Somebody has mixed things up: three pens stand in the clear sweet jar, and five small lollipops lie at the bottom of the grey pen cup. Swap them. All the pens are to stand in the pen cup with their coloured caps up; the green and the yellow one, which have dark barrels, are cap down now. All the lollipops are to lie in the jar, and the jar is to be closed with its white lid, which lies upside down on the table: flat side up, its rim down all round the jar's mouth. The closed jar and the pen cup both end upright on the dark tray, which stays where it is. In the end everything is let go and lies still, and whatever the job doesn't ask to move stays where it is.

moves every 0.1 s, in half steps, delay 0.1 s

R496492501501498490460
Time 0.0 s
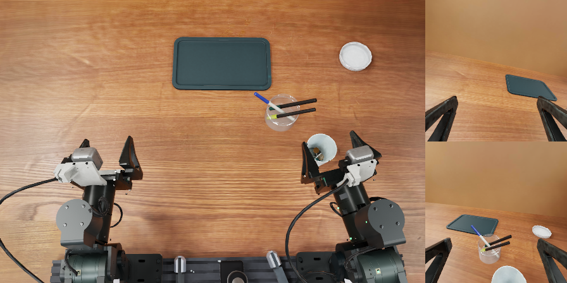C571 R555672313474503597597495526093 L444678314501510599598481501094

R492482503503496483460
R490488507501496465460
R490484510501496450470
R492490511499494432482
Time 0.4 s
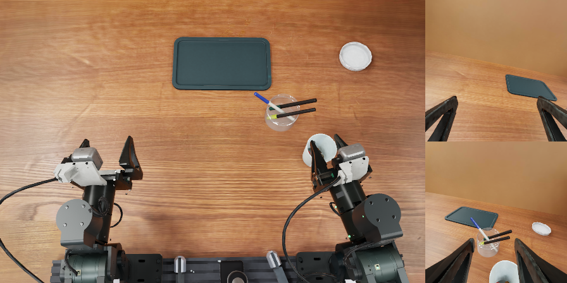C571 R553676314473511596595486529036 L444678314501510599598481501094

R494498514495494419500
R496500516495494411500
R499500518496494407500
R502494521499494407500
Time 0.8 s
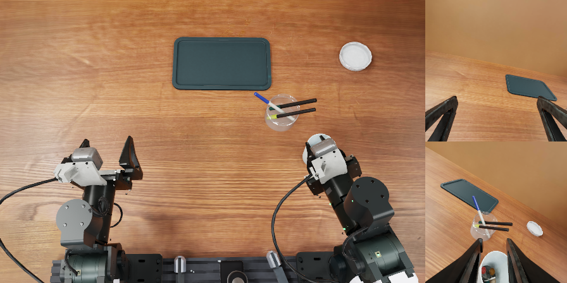C571 R550681315474531591580454539025 L444678314501510599598481501094

R504492524501496405500
R503486528503496408500
R503480534508498409500
R503476537508498412500
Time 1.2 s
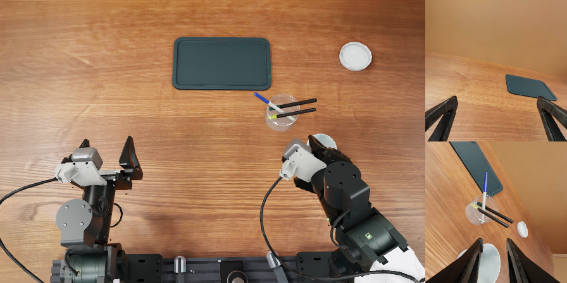C571 R547687317485547587546426549025 L444678314501510599598481501094

R500474537508498412500
R500478534505500412500
R499480533505500412500
R499482533505500412500
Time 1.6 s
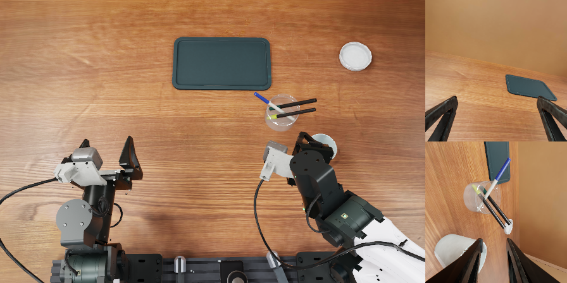C571 R545691320503554584504416554025 L444678314501510599598481501094

R499484533503498414500
R499484538503498419500
R499488541504498422500
R515490548504502436500
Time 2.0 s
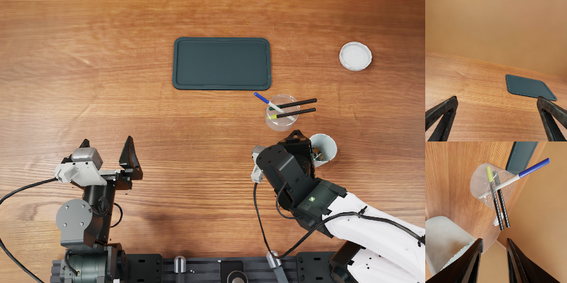C571 R544696323524553582464427558025 L444678314501510599598481501094

R530492555504508450500
R526494542503504469500
R521498530500502480500
R509494517501500490500
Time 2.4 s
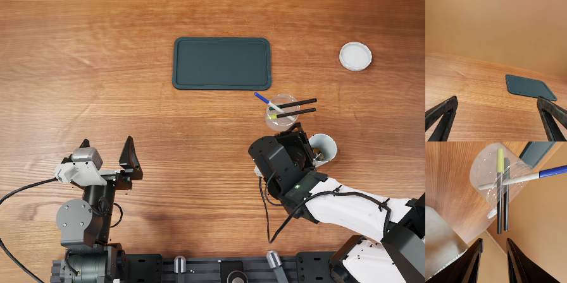C571 R547699329535547581448437558025 L444678314501510599598481501094

R506494511501500493500
R503494508
R504496507
R503496506
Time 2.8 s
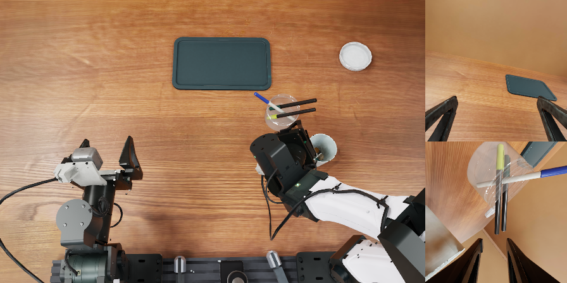C571 R547699330535546582445439558025 L444678314501510599598481501094

R504496504
R504496504
R501496504
R501496504
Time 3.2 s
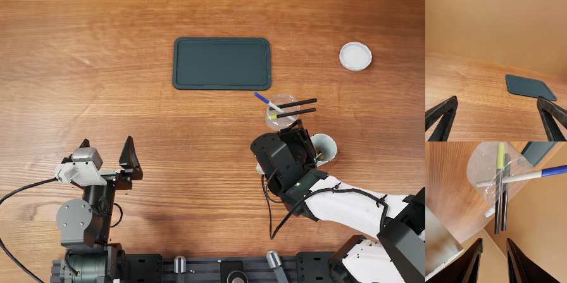C571 R548699330536546582445439558025 L444678314501510599598481501094

R501496501
R500494503
R500496503
R500496503
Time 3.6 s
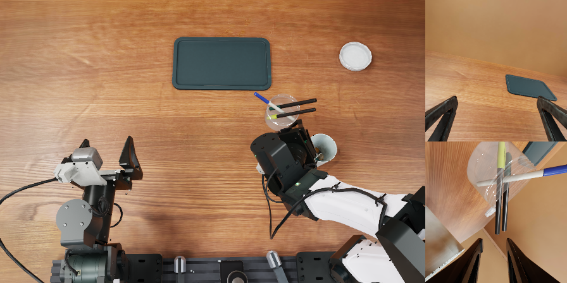C571 R548699330536545582445440558025 L444678314501510599598481501094

R499496501
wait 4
R503500511
R507502518
R513506538
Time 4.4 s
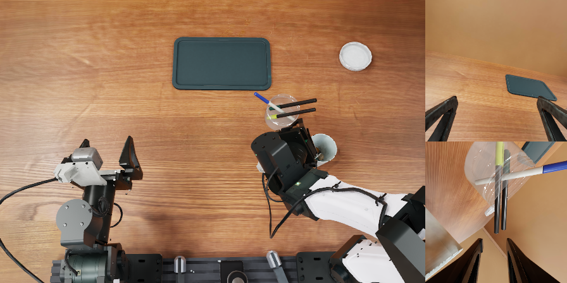C571 R549698331537544582446438558025 L444678314501510599598481501094

R513510552499496501500
R513520552494494500500
R510530544491490497500
R504532527492490500500
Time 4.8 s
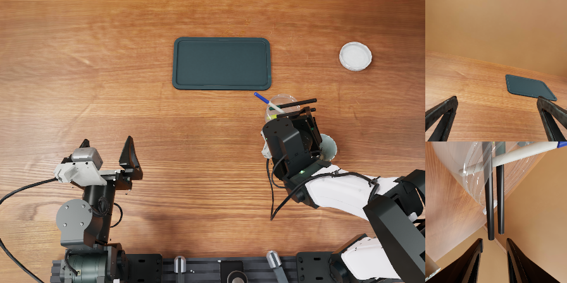C571 R553699339540542581449436558025 L444678314501510599598481501094

R499528518493490501500
R493520510494490503500
R493518504493492501500
R493514501493492501500
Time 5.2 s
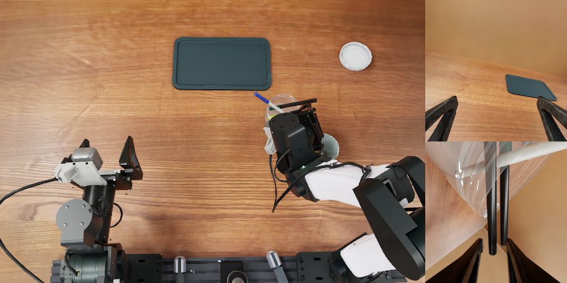C571 R554701342539543582448437558025 L444678314501510599598481501094

R493512501494494503500
R493512501494494503500
R493512501496494501500
R494510500
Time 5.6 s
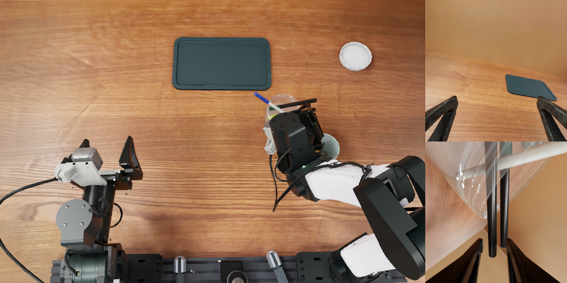C571 R554702342537544582447437558025 L444678314501510599598481501094

R496508499
R499506499
R500504497
hold
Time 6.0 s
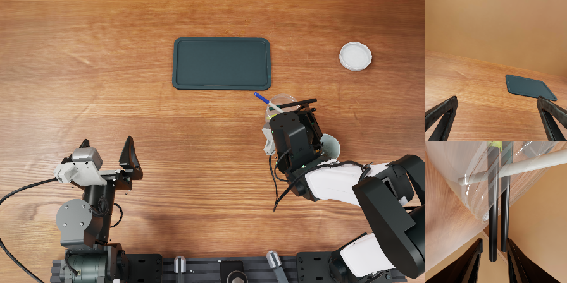C571 R553703342536545582446438558025 L444678314501510599598481501094

hold
hold
R501502499500502500476
R501502499500502500476
R501502499500502500493
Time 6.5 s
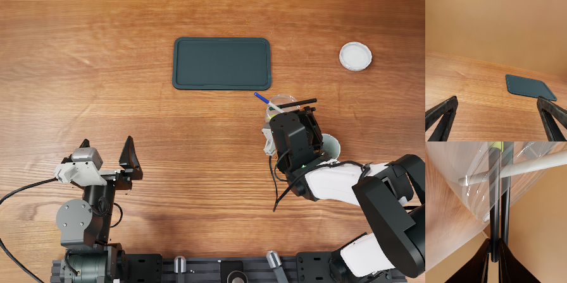C571 R553703342536545582446438558007 L444678314501510599598481501094

R501500499500502500495
R501500499500502500495
R501500499500502500495
R507482496 L513482504501504504460
R510466493500500497495 L524466507504508510460
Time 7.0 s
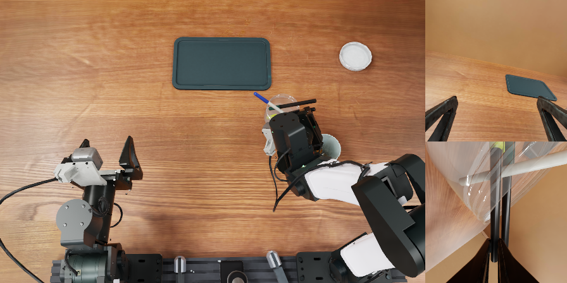C571 R553703342536545582447438558006 L444678314502511599598481500084

R518440493 L551452516503516517461
R523418497 L568436522504522524480
R527394501507498501495 L594434530502530533491
R524380507507496504495 L608438536500534540500
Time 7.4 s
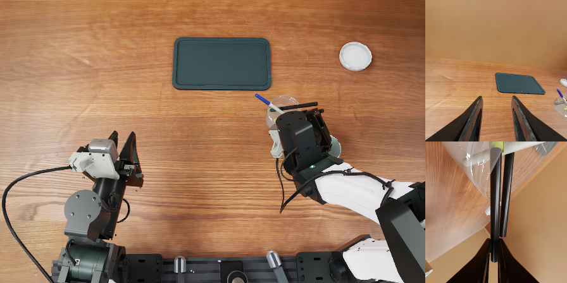C571 R558698339539548579446443561006 L455674316515513598598488487035

R527382512506502517495 L623444540500540545500
R530392515503508525495 L633450541502544547500
R537434519488518538495 L646460540505550547500
R541466524478526548495 L657468540505556547500
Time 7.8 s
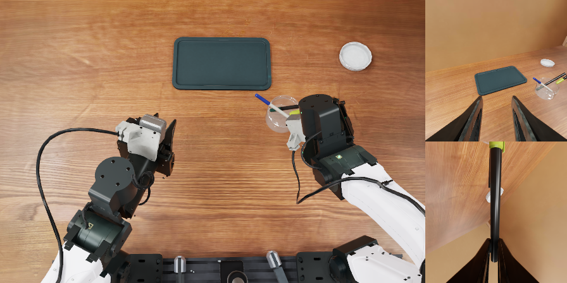C571 R565684338541555573452445568006 L476669323535524590592507462035

R544482529472534560495 L662492535500560548500
R543492531471538567495 L663508531498564551500
R541496532474540572495 L664526527496566550500
R540500534475542574495 L666524528500568545500
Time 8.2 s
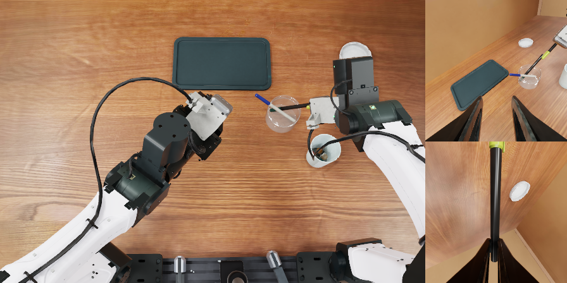C571 R578683339540579546482457589006 L501673330551543575572526436035

R536518532472542574495 L663530528503568540500
R534534534472542574495 L661540527505566538500
R530562532474538570495 L653552524503562534500
R527580532475536565495 L647560524503560531500
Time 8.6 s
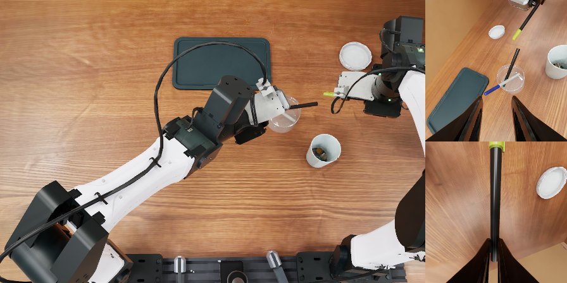C571 R589689342520596517520479596006 L525682337559560554541535416035

R520598537484528554495 L620558526503546523500
R517604545493520544495 L599552527503536514500
R502602527499512533495 L565528522506522506500
R492596509497508525495 L544510518508512500500
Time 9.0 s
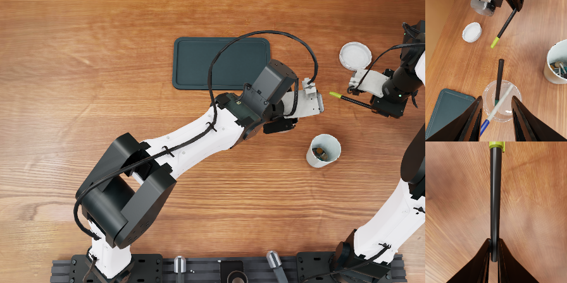C571 R597711346496600500540501592006 L543695343559570540517538409035

R486566506500504517495 L528494508508508497500
R487548510503500511495 L526488505507506496500
R492526514506500508495 L524488504506506497500
R492514511506500508495 L523490503506506497500
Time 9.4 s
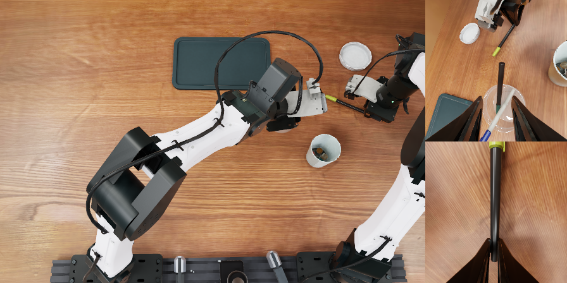C571 R597719347493600501541502591006 L544695344559570540516539409035

R490508504503500508495 L523490503504506496500
R490506502503500508495 L521492501503504497500
R490504502503500508495 L517494500
R490504502503500506495 L511496500
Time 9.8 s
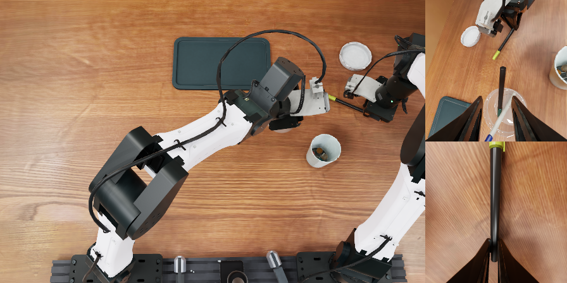C571 R597720348493600502541501591006 L546695344560569540515540410035

R492504500503500506495 L506498500
R491504497500500506495
R496500499
R497500500
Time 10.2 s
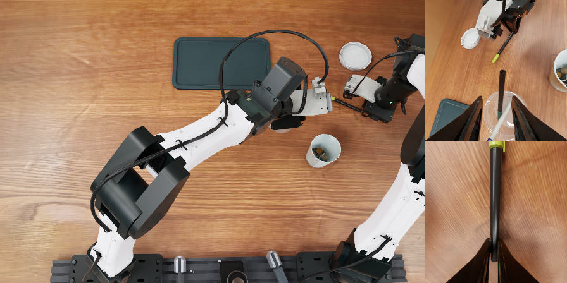C571 R596721348490599503542502591006 L546694344560569540515540410035

hold
hold
hold
R500500500500500500521 L506508500500504500500
